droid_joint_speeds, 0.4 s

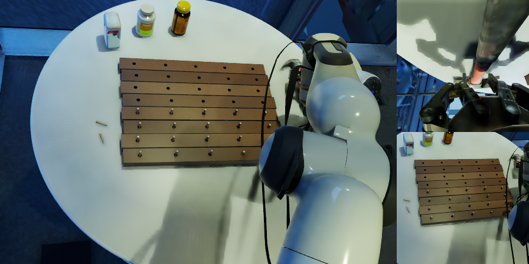R joints -21 71 -8 -61 73 155 -85, 804 -362 18, 70 4 -72, -5 100 1, 48. Camera 105 192 850, 48 -22 -85, -6 -98 21

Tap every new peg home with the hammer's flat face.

[-0.01, 0.00, 0.01, 0.00, -0.01, 0.01, 0.00, 0.45]
